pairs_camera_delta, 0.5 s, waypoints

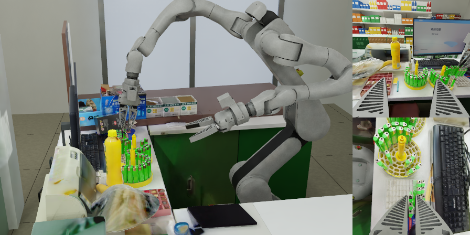R -238 52 1996, -14 98 16, -97 -10 -23, 17. L 55 61 1668, -93 37 5, -9 -35 93, 118. Camera 839, 0 -94 -34

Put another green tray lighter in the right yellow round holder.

R: position x=-2 y=+18 z=+7 rotation rx=+0.1 ry=+0.5 rz=-0.1 grip=+1
